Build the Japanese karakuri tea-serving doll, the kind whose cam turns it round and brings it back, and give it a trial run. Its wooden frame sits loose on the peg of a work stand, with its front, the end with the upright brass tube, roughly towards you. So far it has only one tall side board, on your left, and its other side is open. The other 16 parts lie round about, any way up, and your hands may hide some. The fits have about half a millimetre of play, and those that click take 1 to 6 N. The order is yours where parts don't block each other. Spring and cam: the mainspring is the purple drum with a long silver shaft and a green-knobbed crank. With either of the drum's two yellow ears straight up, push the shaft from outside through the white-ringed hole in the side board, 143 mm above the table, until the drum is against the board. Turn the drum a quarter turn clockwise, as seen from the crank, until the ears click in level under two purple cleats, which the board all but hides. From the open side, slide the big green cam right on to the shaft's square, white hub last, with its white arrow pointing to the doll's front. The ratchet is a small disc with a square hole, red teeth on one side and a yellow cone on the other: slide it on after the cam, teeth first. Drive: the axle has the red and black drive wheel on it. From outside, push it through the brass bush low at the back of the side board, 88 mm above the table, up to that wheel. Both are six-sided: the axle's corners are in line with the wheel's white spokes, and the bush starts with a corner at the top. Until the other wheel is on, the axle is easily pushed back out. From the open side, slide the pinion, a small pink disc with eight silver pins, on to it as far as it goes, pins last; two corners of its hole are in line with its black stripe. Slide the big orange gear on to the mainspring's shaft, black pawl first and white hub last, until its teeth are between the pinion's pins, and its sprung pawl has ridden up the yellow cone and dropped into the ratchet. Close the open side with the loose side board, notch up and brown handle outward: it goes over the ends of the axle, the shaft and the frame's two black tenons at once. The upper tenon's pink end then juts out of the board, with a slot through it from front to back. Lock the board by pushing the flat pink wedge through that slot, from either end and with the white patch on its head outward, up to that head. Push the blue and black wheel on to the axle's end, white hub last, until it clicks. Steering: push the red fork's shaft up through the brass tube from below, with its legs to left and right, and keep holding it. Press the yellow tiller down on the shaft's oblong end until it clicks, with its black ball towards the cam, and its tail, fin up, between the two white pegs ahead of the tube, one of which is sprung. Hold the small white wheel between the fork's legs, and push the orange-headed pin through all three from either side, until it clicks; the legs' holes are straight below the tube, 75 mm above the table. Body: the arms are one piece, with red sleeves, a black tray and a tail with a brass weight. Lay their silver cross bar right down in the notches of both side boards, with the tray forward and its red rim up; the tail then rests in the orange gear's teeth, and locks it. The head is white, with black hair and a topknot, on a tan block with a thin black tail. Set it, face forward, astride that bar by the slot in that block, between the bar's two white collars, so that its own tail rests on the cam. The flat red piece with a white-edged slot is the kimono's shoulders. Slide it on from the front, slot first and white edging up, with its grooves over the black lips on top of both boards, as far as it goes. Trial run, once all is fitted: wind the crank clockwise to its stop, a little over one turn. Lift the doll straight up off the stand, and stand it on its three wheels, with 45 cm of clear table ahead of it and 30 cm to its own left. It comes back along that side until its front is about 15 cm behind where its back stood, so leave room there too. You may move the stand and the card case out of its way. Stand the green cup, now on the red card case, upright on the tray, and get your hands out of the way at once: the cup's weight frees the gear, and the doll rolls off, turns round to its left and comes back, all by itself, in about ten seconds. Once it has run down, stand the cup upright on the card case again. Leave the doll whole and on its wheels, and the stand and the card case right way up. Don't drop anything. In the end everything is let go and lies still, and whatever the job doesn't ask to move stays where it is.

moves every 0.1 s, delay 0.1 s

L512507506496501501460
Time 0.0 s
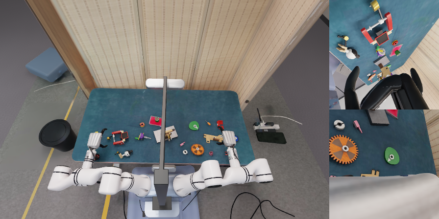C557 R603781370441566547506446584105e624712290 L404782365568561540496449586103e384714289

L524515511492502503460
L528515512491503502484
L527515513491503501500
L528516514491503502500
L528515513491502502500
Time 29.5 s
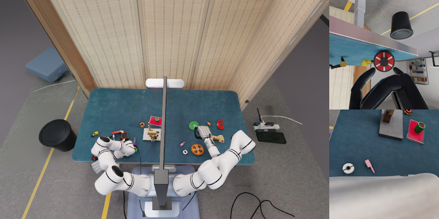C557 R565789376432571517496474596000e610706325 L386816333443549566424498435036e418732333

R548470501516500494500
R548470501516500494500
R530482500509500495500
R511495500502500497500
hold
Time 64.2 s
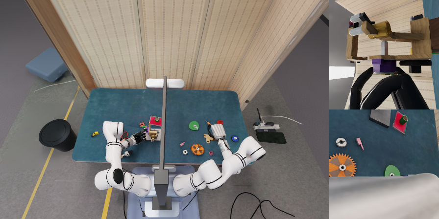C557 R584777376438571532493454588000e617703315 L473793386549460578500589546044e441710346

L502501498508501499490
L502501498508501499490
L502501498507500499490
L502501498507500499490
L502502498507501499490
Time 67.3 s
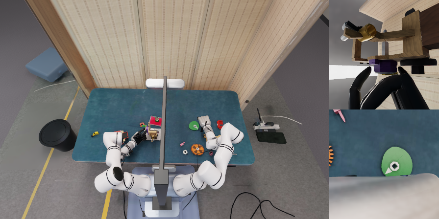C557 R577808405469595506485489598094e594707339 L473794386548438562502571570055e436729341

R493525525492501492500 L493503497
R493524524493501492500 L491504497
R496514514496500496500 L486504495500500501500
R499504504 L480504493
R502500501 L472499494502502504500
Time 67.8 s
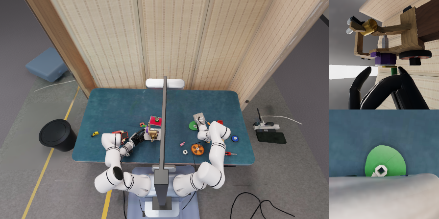C557 R575817413478597497486500599094e584711344 L467796383549439562502572569055e433730340

L467493494503503507500
L477493498503501505500
L479491499503502506500
L473486497503504508500
L469485499504503509500
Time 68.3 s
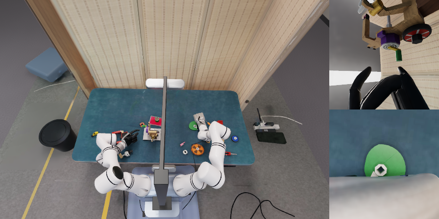C557 R575817413478597497486500599094e584711344 L455793381558442557498569573055e427728339

L471485498504503510500
L469483496504504511500
L468483497505503510500
L468486496505503510500
L467488494505504512500
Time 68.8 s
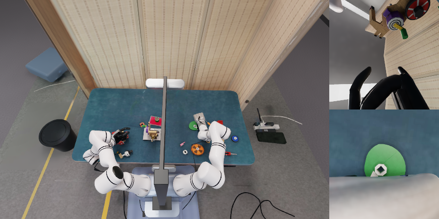C557 R575817413478598497486500599094e584711344 L438785379573451547491561578055e420720339

L470489494505503511500
L470490492505502511500
L471493490506503512500
L476495493505502509500
L481495494505501509500
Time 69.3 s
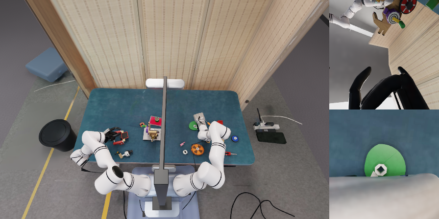C557 R575817413478598497486500599094e584711344 L425781376583462540484552584055e414717336

L483495493505501511500
L484495494505501509500
L491498497503500505500
L493498497504500507500
L494496495506500511500
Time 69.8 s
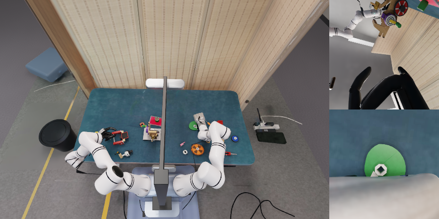C557 R575817413478598497486500599094e584711344 L418779373590474535478540589055e411715335

L494495497505500509500
L496496497505500509500
L497496496507500513500
L498496497505499508500
L498496498505500508500
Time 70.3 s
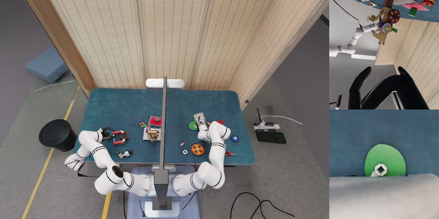C557 R575817413478598497486500599095e584711344 L416778371594487533472527592055e411714335

L497496496508500513500
L498496497506500508500
hold
Le497496499
Le497495499
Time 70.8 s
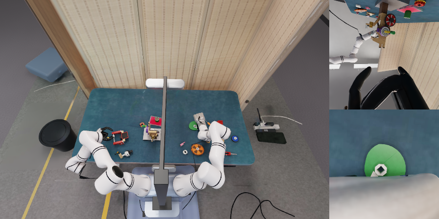C557 R575817413478598497486500599095e584711344 L415777369595496532469516594055e411714335

hold
hold
hold
R498508500
R497514500
R496514499
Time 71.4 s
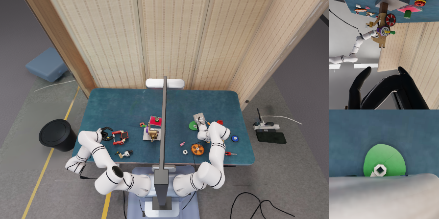C557 R575819413478598497486500599095e583713344 L415777369595496532469516594055e411714335

R497510500
R498509500
R498507501
R498506501501499500500
R499504501
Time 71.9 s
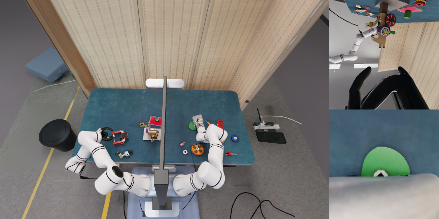C557 R573825413478598497485500599095e582719343 L415777370595496532469516594055e411714335

R499504500
R499503501
R498503500
R499502501
R499501501500500500492
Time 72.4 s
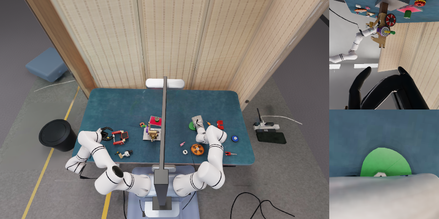C557 R573827413478598497484500599095e581721343 L415777369595496532469516594055e411714335

R499500501500500500492
hold
R499499500
hold
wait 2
R499499501500500500460
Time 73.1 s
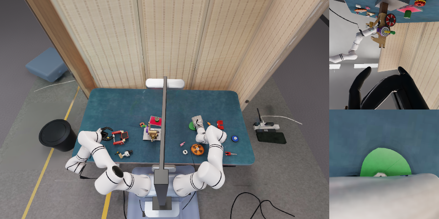C557 R573827413478598497484500599092e581721343 L415777369595496532469516594056e411714335

R499498501500500500460
R499499501500500500460
R500500500500500500460
R499500500500500500460
hold
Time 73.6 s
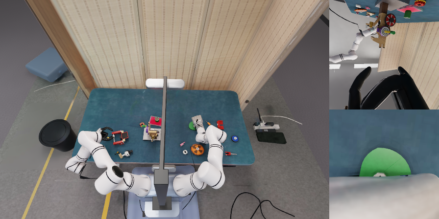C557 R573826413479598497485500599085e581720343 L415777369595496532469516594056e411714335

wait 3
R499490500 L514501505503502500460
R499481499499501501490 L529502509507504500460
R500478501 L533502510508504499468
R496480498499501503490 L532503509507504499485
R492481495498502505490 L534503510508505499500
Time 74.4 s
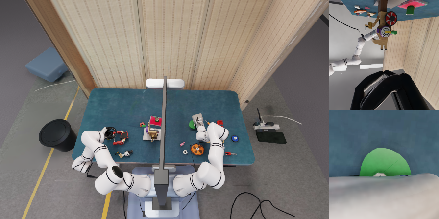C557 R572819412476597496486501599085e582713344 L426778373596494526474505596000e415717337

R493483495498503505490 L533502509507505498500e506506502
R489486492497503507490 L532502509507505499500e505506501
R486486490496504510490 L532501511508504499500
R487487491496504509490 L531502510508504499500
R485488490496504510490 L532502509508505499500
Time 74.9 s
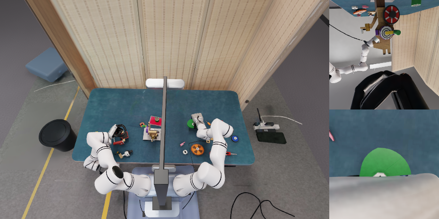C557 R566811409463593493492504600085e585703344 L442779378598490517482492598000e419722338

R482488488495505512490 L534502509508505499500
R484490489496505510490 L533502508507505499500e508509500
R485490489496505510490 L532502509508505499500e507509499
R482489488495505512490 L532502510508505499500
R485489490495505511490 L531503508507504499500
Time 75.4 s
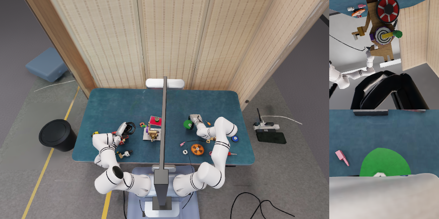C557 R558806404446584491498510599085e588697342 L457780383599488508490478597000e424727338

R485491490495505510490 L533503509507505499500
R484490489495506511490 L535503510508505500500
R486491490495505510490 L532503508508505500500
R484490489493506512490 L518502503504503499500
R480488488492508515490 L506501501
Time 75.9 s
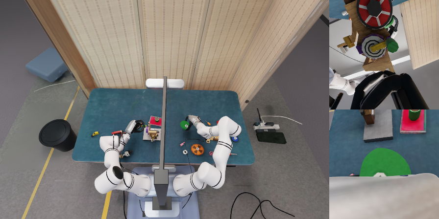C557 R548800398428569490506521598085e591693340 L472781387599487498497465594000e431734338

R477487486492508516490
R478487486492508515490
R478486487491507515490 Le495498499
R478486487491507516490 Le494498499
R478488487492508516490
